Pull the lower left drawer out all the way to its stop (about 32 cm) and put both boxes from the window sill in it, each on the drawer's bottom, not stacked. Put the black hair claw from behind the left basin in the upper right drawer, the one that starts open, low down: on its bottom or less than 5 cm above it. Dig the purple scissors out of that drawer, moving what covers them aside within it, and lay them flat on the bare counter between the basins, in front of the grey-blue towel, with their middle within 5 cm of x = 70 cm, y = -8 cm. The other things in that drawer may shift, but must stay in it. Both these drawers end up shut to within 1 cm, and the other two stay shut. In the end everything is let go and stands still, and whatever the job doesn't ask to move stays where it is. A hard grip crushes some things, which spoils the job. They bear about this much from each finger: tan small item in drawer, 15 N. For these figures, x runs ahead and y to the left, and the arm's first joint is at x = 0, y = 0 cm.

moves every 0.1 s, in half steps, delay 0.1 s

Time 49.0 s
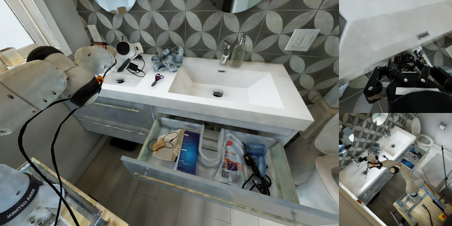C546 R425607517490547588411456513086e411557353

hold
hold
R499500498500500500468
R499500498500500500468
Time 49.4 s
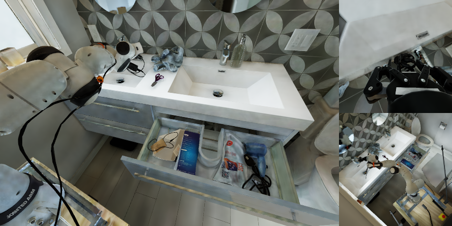C546 R425607517490547588411456513084e411557353

R499500498500500500472
R499500498500500500481
R499500498500500500486
R499500498500500500486
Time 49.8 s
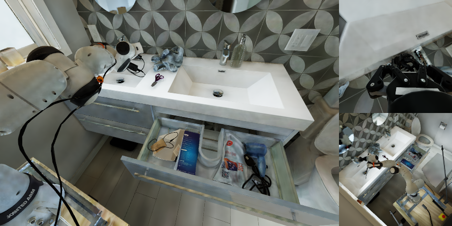C546 R425607517490547588411456513069e411557353

R499500498500500500486
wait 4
R498488494
R497478490
R497472484
R499464480
R503470482
R504478483
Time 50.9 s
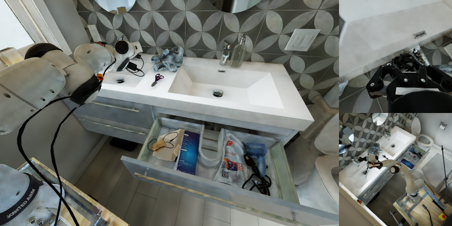C546 R424605516489547588411456513069e412554353

R505486488
R504490492
R502490493
R502486496
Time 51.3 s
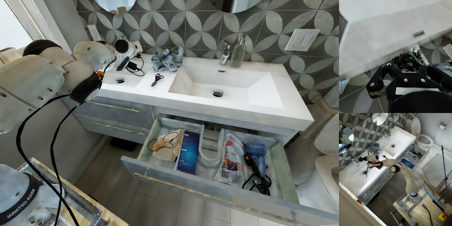C546 R424604515489547587411456513069e414552352

R502486496
R503490497
R502494499
hold
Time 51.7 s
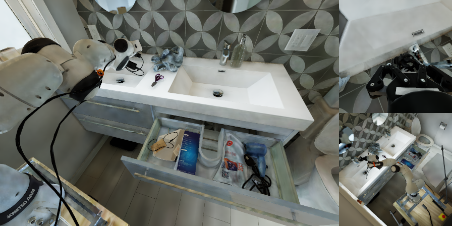C546 R425602514490547588411456513069e414550351

hold
hold
hold
hold
